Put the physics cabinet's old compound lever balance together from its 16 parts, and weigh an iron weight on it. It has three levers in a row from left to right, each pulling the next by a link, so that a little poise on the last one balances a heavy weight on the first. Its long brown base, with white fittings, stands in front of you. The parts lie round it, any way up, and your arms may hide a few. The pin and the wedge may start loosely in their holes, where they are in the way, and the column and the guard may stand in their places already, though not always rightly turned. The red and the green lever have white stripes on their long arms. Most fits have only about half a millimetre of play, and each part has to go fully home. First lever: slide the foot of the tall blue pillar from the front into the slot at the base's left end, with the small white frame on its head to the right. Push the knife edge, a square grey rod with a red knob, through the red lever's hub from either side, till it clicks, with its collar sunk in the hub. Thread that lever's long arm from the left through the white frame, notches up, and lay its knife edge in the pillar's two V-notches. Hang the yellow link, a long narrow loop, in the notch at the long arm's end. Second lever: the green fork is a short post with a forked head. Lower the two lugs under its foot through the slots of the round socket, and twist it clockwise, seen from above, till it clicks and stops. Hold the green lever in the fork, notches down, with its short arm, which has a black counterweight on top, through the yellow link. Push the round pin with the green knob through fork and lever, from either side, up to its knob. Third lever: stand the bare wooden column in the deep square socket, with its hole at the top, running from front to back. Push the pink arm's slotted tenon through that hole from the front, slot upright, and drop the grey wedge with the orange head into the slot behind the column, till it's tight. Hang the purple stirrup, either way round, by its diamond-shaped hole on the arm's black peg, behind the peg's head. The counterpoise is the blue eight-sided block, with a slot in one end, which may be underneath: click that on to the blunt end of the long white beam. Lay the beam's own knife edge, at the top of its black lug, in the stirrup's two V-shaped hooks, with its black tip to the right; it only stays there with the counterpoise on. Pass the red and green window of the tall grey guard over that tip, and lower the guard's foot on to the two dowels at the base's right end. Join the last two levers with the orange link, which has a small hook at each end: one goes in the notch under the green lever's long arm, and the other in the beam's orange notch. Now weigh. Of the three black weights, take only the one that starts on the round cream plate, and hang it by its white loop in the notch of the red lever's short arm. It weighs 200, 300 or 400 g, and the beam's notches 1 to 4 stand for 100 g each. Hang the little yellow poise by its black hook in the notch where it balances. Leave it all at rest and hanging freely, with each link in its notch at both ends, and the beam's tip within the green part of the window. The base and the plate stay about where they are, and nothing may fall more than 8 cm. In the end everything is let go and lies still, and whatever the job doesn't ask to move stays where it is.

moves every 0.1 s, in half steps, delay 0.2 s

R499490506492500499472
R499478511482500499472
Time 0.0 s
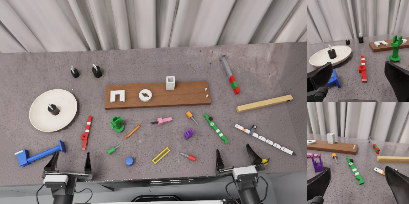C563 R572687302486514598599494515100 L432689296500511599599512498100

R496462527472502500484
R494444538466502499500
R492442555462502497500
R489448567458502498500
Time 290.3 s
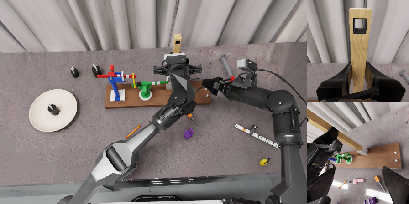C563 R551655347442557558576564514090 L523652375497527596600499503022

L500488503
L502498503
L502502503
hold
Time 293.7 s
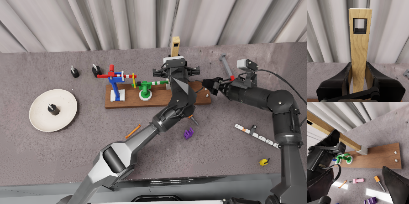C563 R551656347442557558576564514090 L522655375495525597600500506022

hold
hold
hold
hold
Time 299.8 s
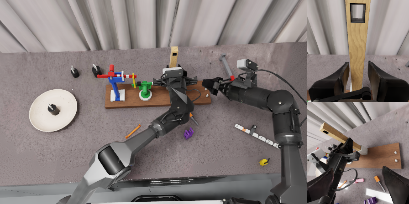C563 R551656347442557558576564514090 L522670375497528596600499504035

L495488504
L497494502
L497498502
hold
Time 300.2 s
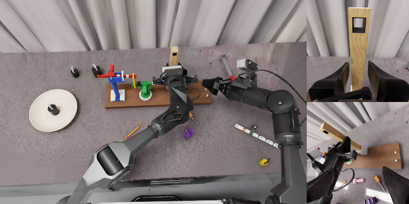C563 R551656347442557558576564514090 L522667375497526596600499503035

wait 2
L501502492
L500502484497500500500
L502498468
L506498452
L510498441
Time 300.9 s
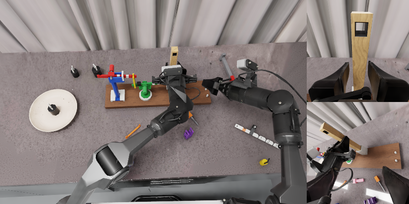C563 R551656347442557558576564514090 L521666374497526597600499503035

L506498439
L495496443489502496511
L488494446478506492511
L481504444465514492506
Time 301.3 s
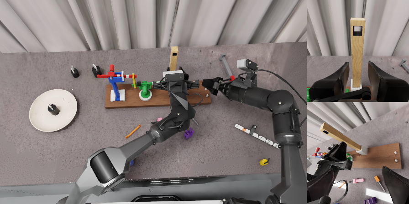C563 R551656347442557558576564514090 L523663366499526596600498502037

L480518439457520494500
L483538437453526499500
L487550439453530502500
L494560438454536503500
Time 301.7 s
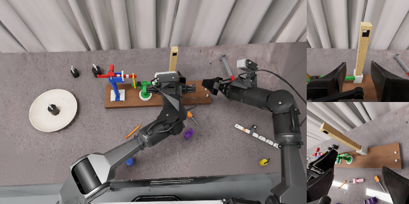C563 R551656347442557558576564514090 L518658357506540591600493497045

L502564438455538505500
L510566439460542504500
L514566438461544503500
L520564438464548500500
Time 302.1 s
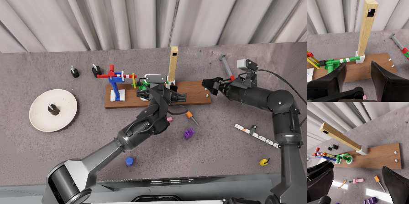C563 R551656347442557558576564514090 L513662347518560578598493483045

L523560439468548498500
L528556442472550494500
L529552444474550490500
L533548448479552486500
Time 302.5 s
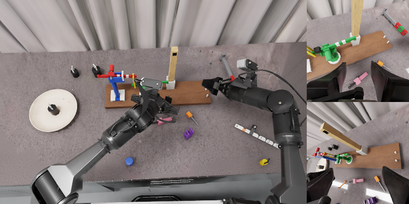C563 R551656347442557558576564514090 L510668337530573561592493462045

L534544453481552482500
L535538460485550478500
L534534465490548475500
L530528476496546472500
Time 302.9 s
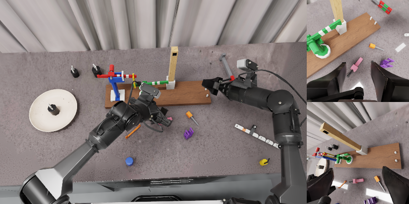C563 R551656347442557558576564514090 L508673328545579542578489438045

L527526486502542470500
L519524498508538468500
L513526507512534467500
L501538520518530471500
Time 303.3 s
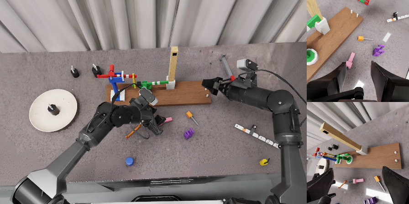C563 R551656347442557558576564514090 L507677323560575528555487418045

L490548529520528474500
L487560528514520482500
L492564522506510485500
L500566516496504488500
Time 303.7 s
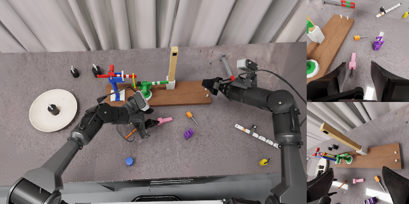C563 R551656347442557558576564514090 L502682325570567524533499406045

L504560512490500487500
L513542510485494484500
L519538508482490481500
L523538507479488481500
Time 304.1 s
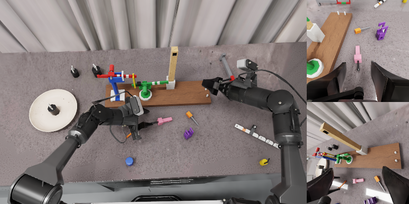C563 R551656347442557558576564514090 L497690326571567523523509403045

L524542504478488482500
L522540505478488482500
L522538503478488482500
L522536503478488482500
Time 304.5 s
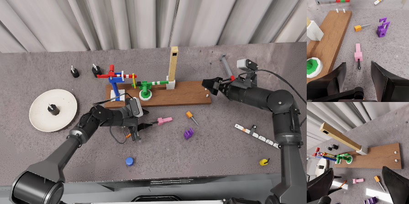C563 R551656347442557558576564514090 L497693327571566524523511403045

L522536503478488482500
L522534503478486482500
L522528503478486482500
L521522501478486482500
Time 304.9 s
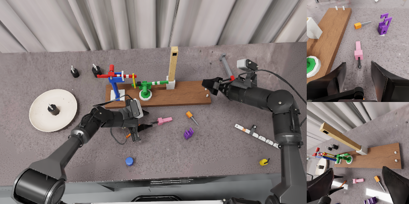C563 R551656347442557558576564514090 L497696327571566524522511403045

L523520500475488481500
L523520500475488481500
L523518500475488481500
L522510498481488482500
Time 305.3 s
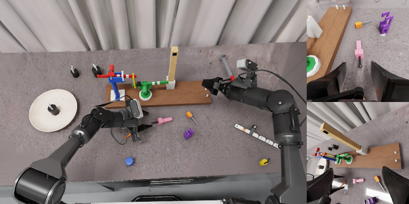C563 R551656347442557558576564514090 L497697327571566524523511403045

L519498498485490484500
L516492500489492486500
L513490500494494489500
L508490501497496492500
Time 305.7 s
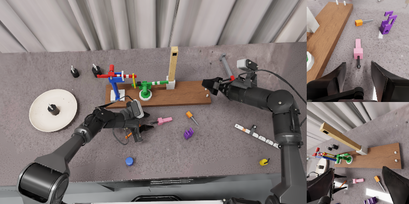C563 R551656347442557558576564514090 L498700327572565522527503404045

L504494499
L503496498
hold
hold
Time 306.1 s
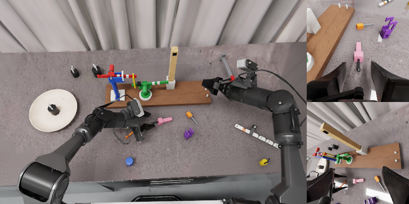C563 R551656347442557558576564514090 L499699328574563523529500404045

L513508500
L524516504
L521516507
L520518512503502500500
L520514515
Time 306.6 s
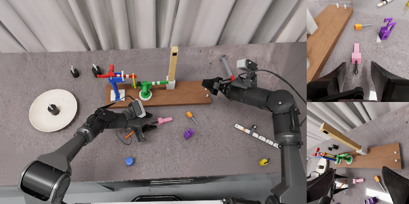C563 R551656347442557558576564514090 L501701327575563521529498404045

L521512517
L517506515
L514502514
L514502514
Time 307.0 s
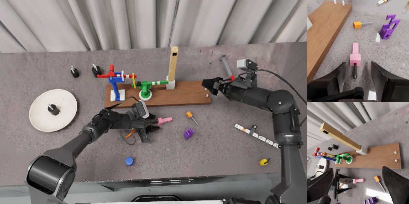C563 R551656347442557558576564514090 L504704327575563520528497404046

L516502513
L516504513
L516504513
L512500511
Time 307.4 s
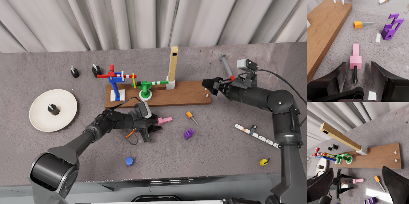C563 R551656347442557558576564514090 L506706328575563520529497404046

L509496511
L505492509506502501500
L503490510506502501500
L502490509
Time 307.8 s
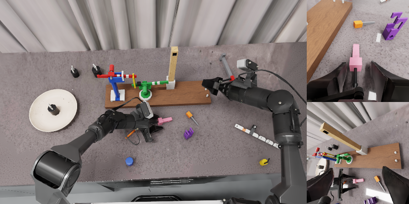C563 R551656347442557558576564514090 L508707329575563520529497404046

L503492508
L501494504
hold
hold
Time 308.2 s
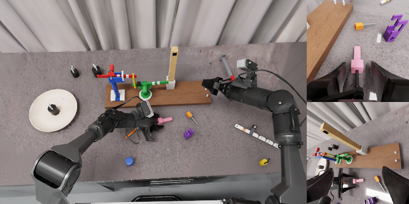C563 R551656347442557558576564514090 L508706330575563521529498404046

L500500500502500499460
L500500500502500499460
L500500500500500500469
L500500500499500498479
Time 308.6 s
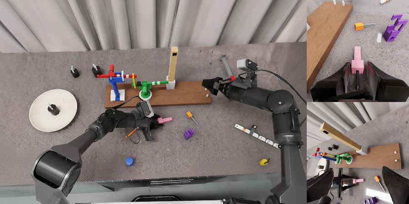C563 R551656347442557558576564514090 L508706330575563521528499404026

L500500500499498498479
L500500500500500500479
hold
hold
L497486500
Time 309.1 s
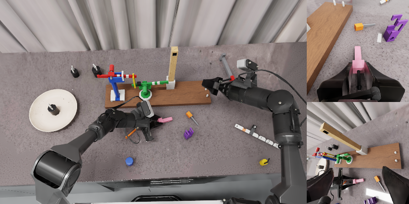C563 R551656347442557558576564514090 L508706330575563521528500404021

L497470500
L497456500
L500444500
L500456500
L497474500
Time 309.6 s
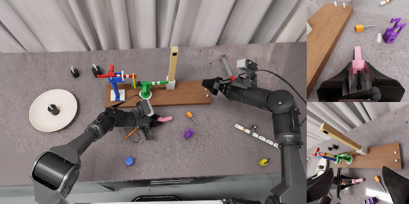C563 R551656347442557558576564514090 L508703330575563521528499404021

L497486500
L497488502
L497488502
L497488502
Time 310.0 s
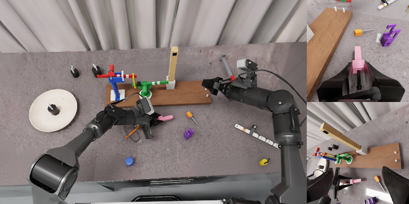C563 R551656347442557558576564514090 L508700330575563520527499404021

L498490504
L498492504
L500496503
hold
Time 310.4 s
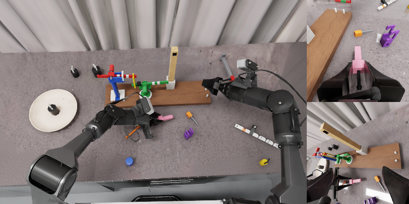C563 R551656347442557558576564514090 L508699330575563521527499404021

hold
hold
R498504501501498492500 L500478500500498500490
R497510502502496483500 L500456500
R495514504504492473500 L505442506495486497490
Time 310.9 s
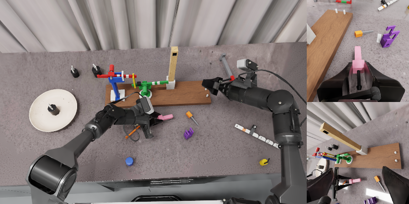C563 R551656347442557558576563514090 L508699330575563521528499404021

R495514507507490464500 L510442510491474492490
R496514511510488459500 L516450513487464487490
R500512513511486456500 L519454518488458484490
R502508516515488455500 L520454525488456482490
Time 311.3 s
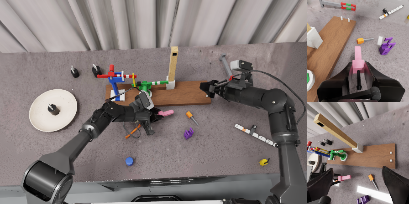C563 R550658346448564556584552519090 L509690330575562524535495406021

R505502519517488454500 L518452526488454479490
R505496522520486454500 L516450526489456476490
R504490525521486453500 L514448524490456475490
R504482528524486453500 L513444523490458475490
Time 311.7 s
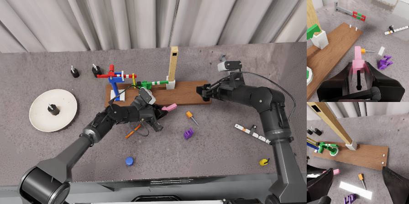C563 R549661347458572555591530529090 L513682332574557535553482417021

R505476529527488453500 L513442523490458472490
R504470530530488454500 L512440521492458471490
R503464533532488454500 L510440523494460469490
R502456534535488454500 L509438521494462467490
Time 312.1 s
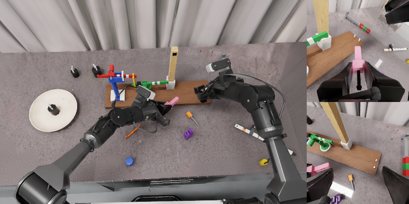C563 R548660350469576557591507540090 L516675333574551545565466432021

R500450536536486456500 L506436521495462465490
R497442535538486455500 L506436521495462465490
R495436535539486456500 L505436522494462464490
R492430535542486456500 L505438522496464462490
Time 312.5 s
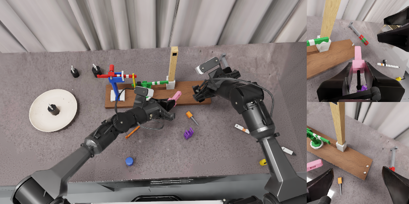C563 R546657353479574564586483548090 L519667334573542554568449448021

R490426533543486458500 L503438523499466463490
R491426530540488463500 L500440526500466462490
R491428527538490467500 L498442527497466461490
R499442521530496476500 L496444531499466460490
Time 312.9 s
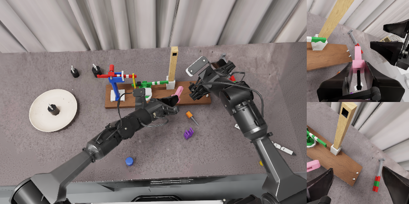C563 R543651356487568572575460552090 L521660335571534561564432464021

R504452518523498484500 L496446531499466460490
R510458515520500489500 L496452534500466459490
R511460514519500492500 L496456537502468460490
R511462514519502492500 L495462539503470462490
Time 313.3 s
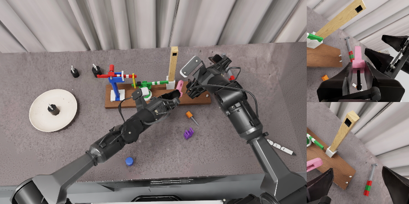C563 R540648358489564576569450552090 L522654337567525570550416482021

R511462514518502494500 L495462539506470462490
R510468510515502493500 L494460538507470461490
R508476507512500496500 L491458537510470461490
R505484503508500497500 L490456539512472460490
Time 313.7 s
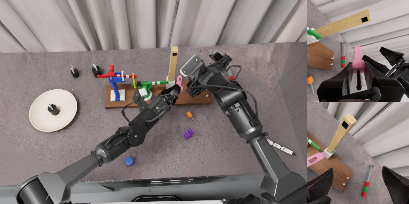C563 R541645359491561578568447550090 L522651340562518577532405496021

R504490499 L490454539515474460490
R503494498 L490454539518476465490
R502496496 L491452537520480471490
L491454527522484483490
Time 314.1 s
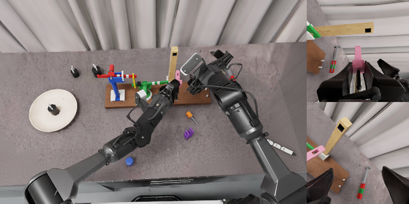C563 R542643360492558581567443548090 L521650345554510583510401505021

L491456525524488491490
L489456524524490499490
L488458527524492501490
L487458528525492503490
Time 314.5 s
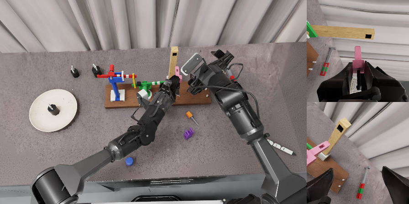C563 R542643360491558581567443548090 L522649349551506586499400508021

L488460527525492503490
L490462526524492504490
L491462520524492504490
L491462515524494504490
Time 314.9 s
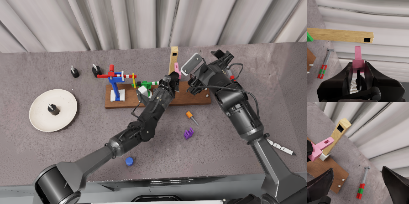C563 R542643360491558581567443548090 L521649352550505587498400507021

L490462510524494504490
L489462509524492504490
L489462509524492504490
L489460509525492503490
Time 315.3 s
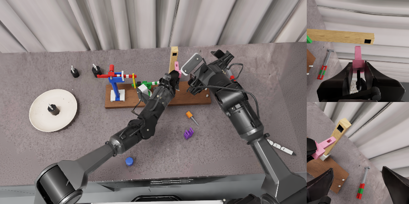C563 R542643360491558581567443548090 L521649354550505586498400507021

L488462507522492503490
L489468506518494501490
L491478505512494498490
L494486502507496499490
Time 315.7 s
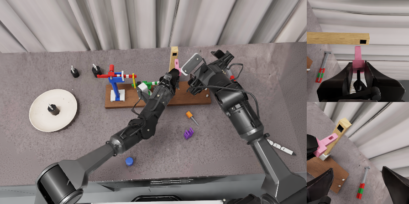C563 R542643360491558581567443548090 L521646354549500587500400501021

L496494501
hold
hold
hold
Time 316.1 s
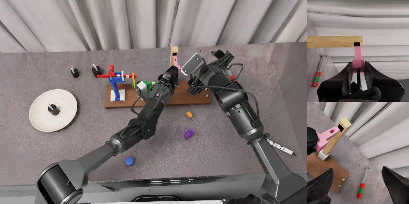C563 R542643360492558581567443548090 L520644355547496588500400496021

hold
L502502506
L502502512498500501490
L503502513
L500502510
L499504506
L500504503
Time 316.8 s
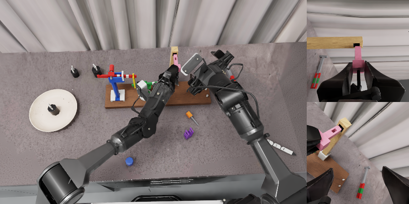C563 R542643360492558581567443548090 L520644356547496588500400496021

L501504502
L501504502
hold
hold
hold
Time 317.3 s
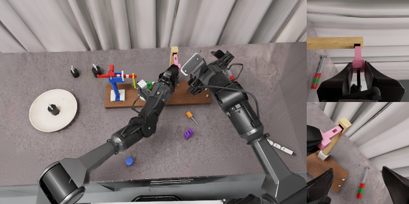C563 R542643360492558581567443548090 L520644356547497588500400496021

hold
hold
L499498506499498498490
L499498508
L499498511
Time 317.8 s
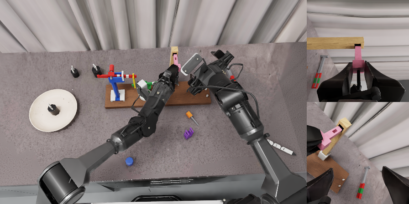C563 R542643360492558581567443548090 L520644356547497588500400497021

L498500514
L499502511
L499500506
hold
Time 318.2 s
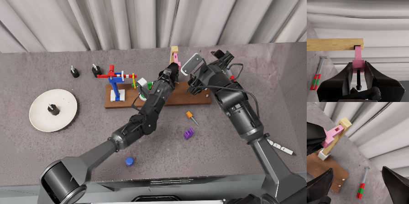C563 R542643360492558581567443548090 L520644358547497588500400497021

hold
hold
L499498506499498498490
L499498511
L499498508
